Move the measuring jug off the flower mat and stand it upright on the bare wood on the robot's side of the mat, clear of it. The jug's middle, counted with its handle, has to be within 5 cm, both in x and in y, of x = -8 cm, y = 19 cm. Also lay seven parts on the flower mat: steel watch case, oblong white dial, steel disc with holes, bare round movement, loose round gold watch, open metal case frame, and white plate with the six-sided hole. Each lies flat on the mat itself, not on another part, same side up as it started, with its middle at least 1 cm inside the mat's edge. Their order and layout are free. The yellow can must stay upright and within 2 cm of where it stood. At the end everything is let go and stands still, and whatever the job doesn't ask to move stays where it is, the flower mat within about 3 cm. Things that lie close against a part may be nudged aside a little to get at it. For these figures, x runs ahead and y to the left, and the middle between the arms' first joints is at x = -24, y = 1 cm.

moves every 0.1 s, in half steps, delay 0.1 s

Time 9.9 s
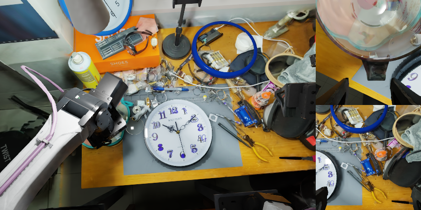C573 R581615291496588548600502506090 L466660277499600496580503560045

L507524509506500498500
L507522509
L507522509
L507522507
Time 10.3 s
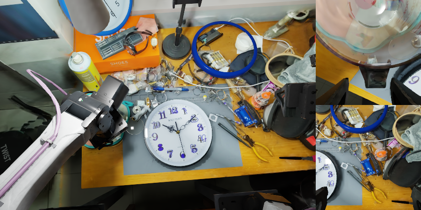C573 R581615291496588548600502506090 L466663277499600497580502560045

L504524506
L505522508
L505522508
L505518508
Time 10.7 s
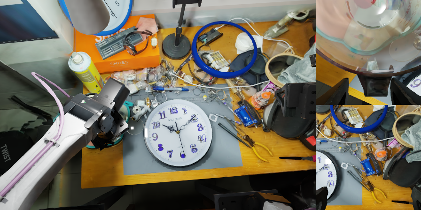C573 R581615291496588548600502506090 L466666277499600498580502560045

L503512508
L503508508
L503506508
L502506506502500498460
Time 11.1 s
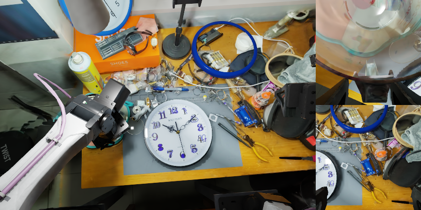C573 R581615291496588548600502506090 L466667277499600498580502560045

L502506506502500498460
L500506504502500500476
L500504504502500500479
L500502504500500500479
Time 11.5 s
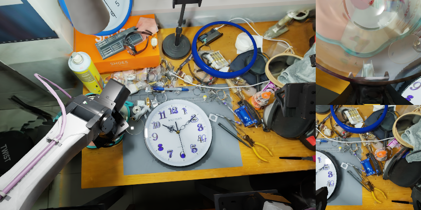C573 R581615291496588548600502506090 L467667278500600498580501560021

L500502504500500500479
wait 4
L502484502500498500490
L502466502
L501448494502494500490
L500434482502490500490
L498442448500488500490
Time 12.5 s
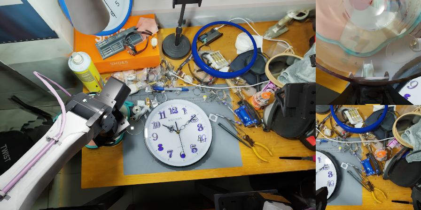C573 R581615291496588548600502506090 L467665278500600498579501561021

L495448420502486500490
L493458418502488500490
L488472409500486500490
L489480411498484500490
